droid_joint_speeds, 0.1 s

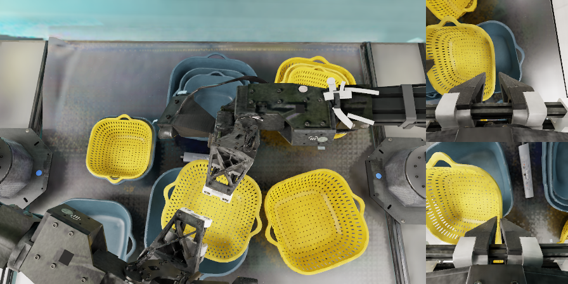R joints -3 15 -4 13 76 15, -17 -30 170, -21 5 -98, 92 -34 -21, 2. L joints -27 13 -6 14 72 -8, -161 30 201, 13 -27 -95, -92 33 -22, 22. Camera -129 12 716, 29 -2 -96, 2 -100 3

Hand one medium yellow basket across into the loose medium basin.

[0.00, 0.00, 0.00, 0.00, 0.00, 0.00, 1.00, 0.01, 0.01, 0.11, 0.01, -0.12, -0.02, 0.65]
